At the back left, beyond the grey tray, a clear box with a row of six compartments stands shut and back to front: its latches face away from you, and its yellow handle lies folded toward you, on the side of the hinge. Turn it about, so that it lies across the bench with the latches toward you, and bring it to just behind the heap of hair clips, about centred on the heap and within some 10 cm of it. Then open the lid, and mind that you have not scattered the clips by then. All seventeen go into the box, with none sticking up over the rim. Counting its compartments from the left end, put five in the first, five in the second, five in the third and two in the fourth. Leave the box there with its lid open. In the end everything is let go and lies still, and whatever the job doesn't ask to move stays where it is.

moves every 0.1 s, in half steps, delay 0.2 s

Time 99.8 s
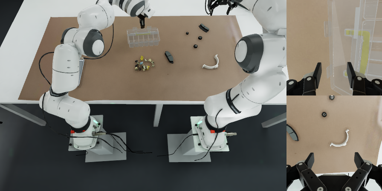C564 R605665455506600493600494496087e602605341 L495722505498597525508526404040e427644390

L512492405492512502500
L508488398492512502500
L512490383490514502500
L504490404492510502500
L502492400492510502500
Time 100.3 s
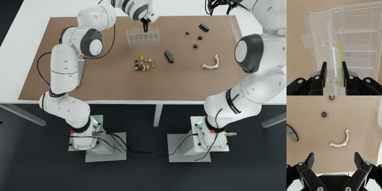C564 R605665455506600493600494496087e602605341 L501724493499598521501521402030e427640387

L502494398492512500500
L508496386490514500500
L500494406492510500500
L498492402494510502500
L500492398494512502500
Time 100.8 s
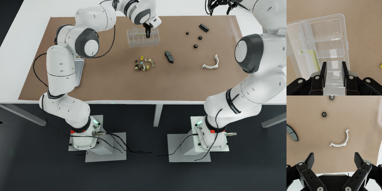C564 R605665455506600493600494496087e602605341 L506724479500599516494516401030e426633381

L504494386492514502500
L498494406494510500500
L498494406494510500500
L498494402492512502500
L502496388492514502500
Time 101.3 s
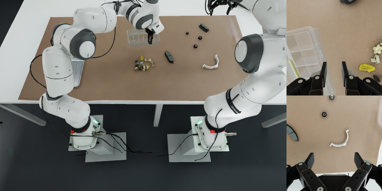C564 R605665455506600493600494496087e602605341 L510724465501599513488513402030e425628376

L497494408494510502500
L496494406494510502500
L498492402494512502500
L504494390492514502500
L497494410494510502500
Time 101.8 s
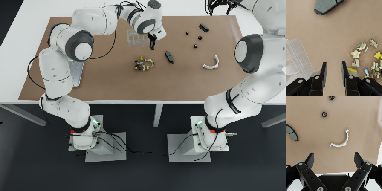C564 R605665455506600493600494496087e602605341 L513725451501600508481508402030e425624372

L496494406494510502500
L496494402494512502500
L502496390494514502500
L497494410496510502500
L495504410496510502500
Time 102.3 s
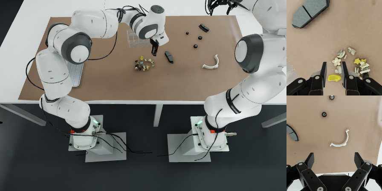C564 R605665455506600493600494496087e602605341 L517725437501600504474504403030e424622368

L495514412496510502500
L495522414496512502500
L493534428496508502500
L488538446
L485538461
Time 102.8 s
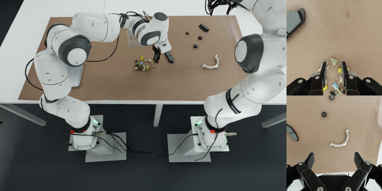C564 R605665455506600493600494496087e602605341 L521728424501600500468500405030e425620364

L485528471
L487528478
L487526482
L489528486
L489530486
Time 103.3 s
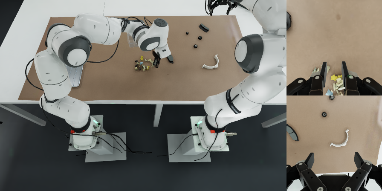C564 R605665455506600493600494496087e602605341 L520733420501600499466499406030e425620364

L492532488
L492532488
L492530488
L492524490
L492518490
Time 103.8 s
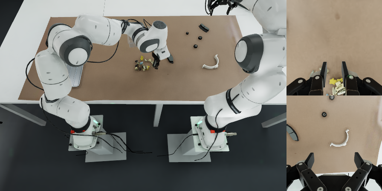C564 R605665455506600493600494496087e602605341 L520736420502600498466499406030e425621365

L492514490504500504500
L492510490504500504500
L492510492504500504500
L492510492504500504500
L492510492504500504500
L492510492504500504500
L492510492504500504500
L492510492
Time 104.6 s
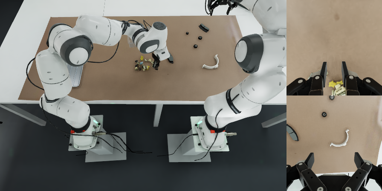C564 R605665455506600493600494496087e602605341 L520738419502600498466498406030e426621366

L494506494
L494502498
L494498500
L494496502
L494496500
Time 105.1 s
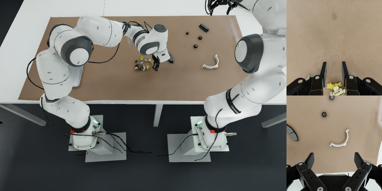C564 R605665455506600493600494496087e602605341 L520740418500600499466499406030e426621365

L494496500
L496496500
L496496500
L496496500
L496496500
L496496500
L492508500
L490518502
L482524505
L476526507
L468520509
L460512513
L447504518
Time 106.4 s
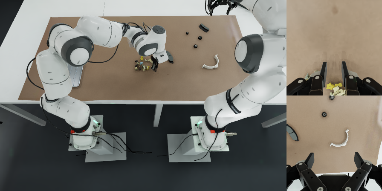C564 R605665455506600493600494496087e602605341 L517743419500600500467500406030e426621366

L433498523
L421492525
L415486523
L413484519
L415482515
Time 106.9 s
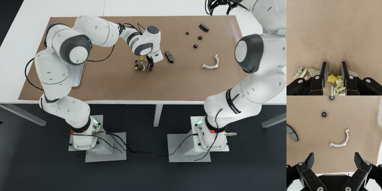C564 R605665455506600493600494496087e602605341 L509746424499600500467500405030e423620366

L416482511
L418484511
L418484511
L420486511
L420486511
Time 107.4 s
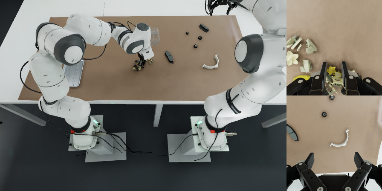C564 R605665455506600493600494496087e602605341 L495745429499600500467500406030e418617363

L420486511
L420486511
L420486511
L422482511
L424480511
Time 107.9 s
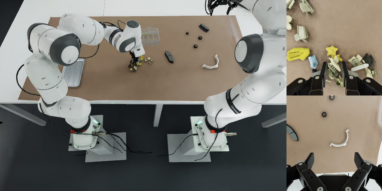C564 R605665455506600493600494496087e602605341 L481745434499600500467500406030e414615360

L448438502
L472398493
L491362484
L499342478
L501378478
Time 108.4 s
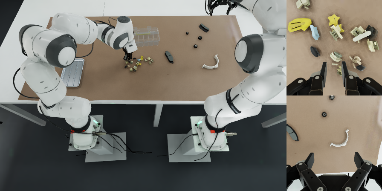C564 R605665455506600493600494496087e602605341 L472739438500600500468500405030e412612355

L503424478
L503470478494504498500
L505494480492504496500
L505502482492504496500
L505502482492504496500
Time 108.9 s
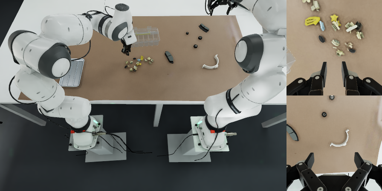C564 R605665455506600493600494496087e602605341 L471721438498600503468503405030e411609343

L505502482492504496500
L505502482492504496500
L505500482492504496500
L503500486494502498500
L502498490
L500498494
L500498494
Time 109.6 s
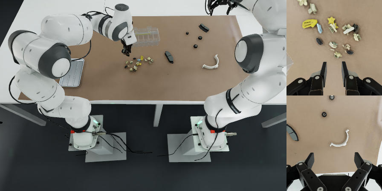C564 R605665455506600493600494496087e602605341 L472721436499600501467501406030e411609343

L498498494
L498498494
L498498494
L500498494
L500498494
L498498496
L498498498
L498498498
L498498498
L490500510498516498500
L483504525498530498500
L475506537498542498500
L474508545498546500500
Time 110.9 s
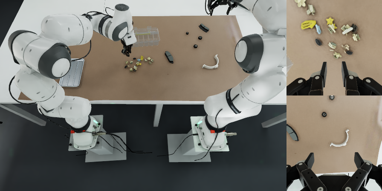C564 R605665455506600493600494496087e602605341 L471722436500600501463500407030e411609344

L478512551498548498500
L482514555498548500500
L486520555498548500500
L486524555500550500500
L486534553500544502500
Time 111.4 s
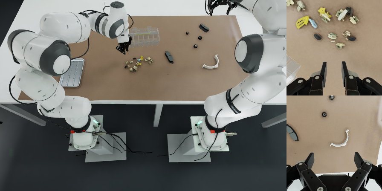C564 R605665455506600493600494496087e602605341 L466722441500600500438500422030e410609346

L484542553502538502500
L490552548502524502500
L494556542502514502500
L497554536502508502500
L501540532504506502500
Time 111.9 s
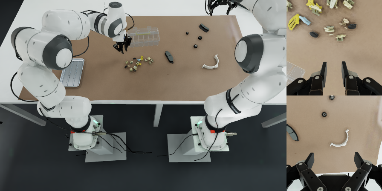C564 R605665455506600493600494496087e602605341 L463728446501600498422499438030e409611352

L501532528504504502500
L501528526
L501526526
L501528524
L501530524
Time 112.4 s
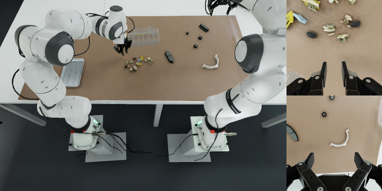C564 R605665455506600493600494496087e602605341 L463734447501600498420499440030e409613357

L499532522
L499530522
L499524520
L501518518
L501514518
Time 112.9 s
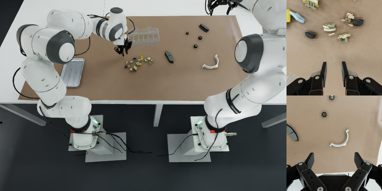C564 R605665455506600493600494496087e602605341 L463737448501600498420499440030e409614359

L501512518
L501510518
L501510518
L501510518
L501510518
L501510518
L501510514
L502510510
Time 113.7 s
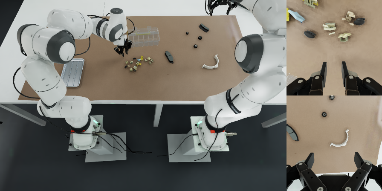C564 R605665455506600493600494496087e602605341 L462738449500600498420499440030e409614360

L504506508
L504502506
L504498506
L506498504
L506498504
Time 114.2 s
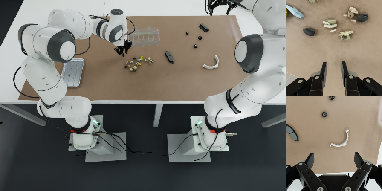C564 R605665455506600493600494496087e602605341 L462739450500600499420500440030e409615361

L504498504
L504498504
L504498506
L504498504
L504498504
L504498504
L506508502
L508520500
L512526494
L515530485
L521522473
L525514463
L532504451
L536498443
